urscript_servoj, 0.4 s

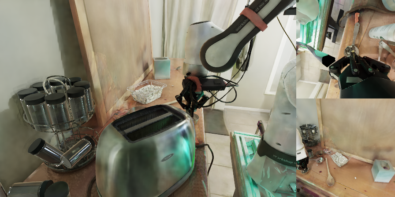R joints -12 -27 -13 -170 -12 143 56, 291 -118 38, 0 0 -100, 94 35 0, 8. Camera 262 518 405, 28 -86 -43, -95 -31 -2
servoj([-0.2017, -0.4732, -0.2316, -2.9757, -0.2107, 2.5018, 0.9828])
rq_move(231)

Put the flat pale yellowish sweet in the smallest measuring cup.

servoj([-0.2039, -0.4810, -0.2275, -3.0043, -0.2218, 2.5214, 0.9797])
rq_move(248)
